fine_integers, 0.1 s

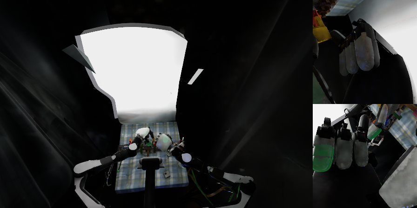R 427 -92 200, 13 26 -96, -60 -75 -28, 79, tips 48 131 68, 59 26 76, 27 85 -6, 44 78 -15, 57 75 -29. L 495 -4 126, 2 -87 -49, 100 2 0, 22, tips 38 -96 71, 42 -51 77, 19 -77 4, 34 -75 -9, 48 -74 -22. Camera -47 -45 1183, 64 0 -77, -3 -100 -3
42750,-9163,20019,-26955,9298,-629,7935,4842,13103,6788,5855,2623,7556,2734,8488,-594,4414,7829,-1507,5727,7542,-2906,49467,-437,12650,15605,15928,-9091,2199,3804,-9579,7115,4164,-5077,7711,1930,-7658,375,3433,-7544,-864,4807,-7430,-2232

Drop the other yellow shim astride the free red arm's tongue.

44032,-9541,19134,-25873,11198,-873,9474,4773,13386,6773,5797,2320,7579,2728,8485,-600,4414,7829,-1507,5724,7542,-2908,49515,-605,12776,15665,15877,-9011,699,3804,-9594,7118,4165,-5053,7719,1929,-7658,375,3431,-7543,-867,4806,-7430,-2232
